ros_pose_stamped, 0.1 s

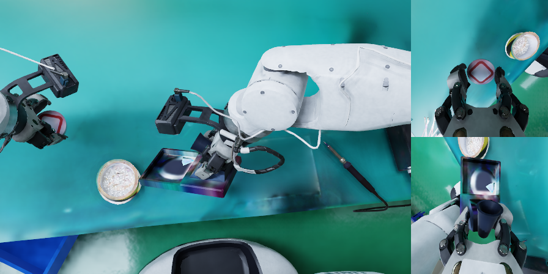R 325 76 163, -20 34 -92, 82 -46 -34, 56. L 432 364 134, 20 -28 -94, -85 -53 -2, 59. Camera 181 174 867, 26 -14 -95, -11 -99 11
right_pose: {position: {x: 0.3248, y: 0.0755, z: 0.1632}, orientation: {x: -0.855, y: -0.479, z: 0.004, w: 0.199}}
right_gripper: {position: 0.0559}
left_pose: {position: {x: 0.4315, y: 0.3637, z: 0.1338}, orientation: {x: 0.861, y: -0.478, z: 0.156, w: 0.077}}
left_gripper: {position: 0.0593}

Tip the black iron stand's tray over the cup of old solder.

right_pose: {position: {x: 0.3186, y: 0.1051, z: 0.1742}, orientation: {x: -0.882, y: -0.420, z: 0.037, w: 0.212}}
right_gripper: {position: 0.0157}
left_pose: {position: {x: 0.4295, y: 0.3900, z: 0.1329}, orientation: {x: 0.863, y: -0.475, z: 0.155, w: 0.077}}
left_gripper: {position: 0.0485}
